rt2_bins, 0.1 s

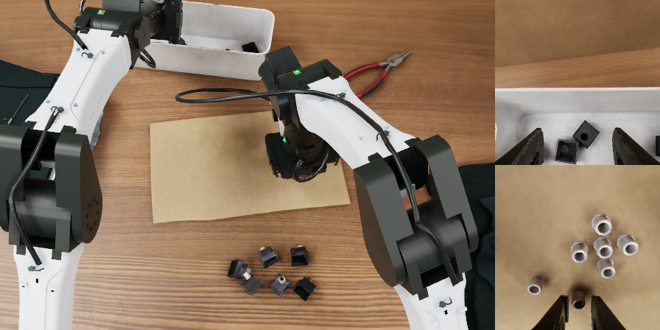R 403 -69 24, -3 0 -100, 22 -98 0, 18. L 654 159 122, 72 -11 -69, -14 -99 1, 46. Camera 6 -7 910, 42 2 -91, 1 -100 -2

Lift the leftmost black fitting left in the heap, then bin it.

0 128 128 135 128 128 128 205 117 128 130 131 130 126 126
